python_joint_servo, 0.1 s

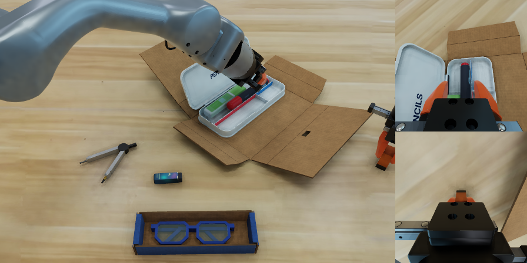R joints 18 119 -78 48 0 -128, 358 -297 30, 0 0 -100, 57 82 0, 17. L joints -44 145 -117 17 11 7, 546 -71 62, 61 -36 -70, -66 -72 -21, 37. Camera -62 19 521, 69 4 -72, 4 -100 -1
right.servo_j([0.306, 2.085, -1.365, 0.846, -0.007, -2.229])
right.gripper.move(0.017)
left.servo_j([-0.768, 2.534, -2.046, 0.298, 0.188, 0.127])
left.gripper.move(0.037)

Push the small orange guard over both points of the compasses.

right.servo_j([0.307, 2.069, -1.403, 0.904, -0.007, -2.229])
right.gripper.move(0.000)
left.gripper.move(0.038)
